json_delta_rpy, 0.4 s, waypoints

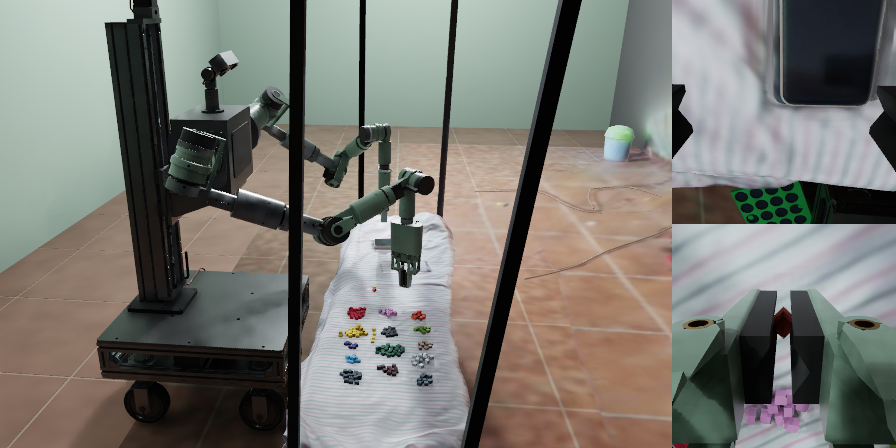R 550 -95 62, 2 1 -100, 90 -44 1, 6. L 467 378 98, 1 0 -100, 9 -100 0, 75. Camera 515 -1774 859, -10 93 -34, 99 11 0

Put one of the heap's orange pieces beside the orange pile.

{"right": {"position": {"x": 50.0, "y": -45.0, "z": -20.0}, "rotation": {"roll": -0.3, "pitch": -0.9, "yaw": 26.5}, "grip": 0.00}, "left": {"position": {"x": -0.4, "y": -0.7, "z": 0.4}, "rotation": {"roll": 0.3, "pitch": 0.4, "yaw": 0.7}}}
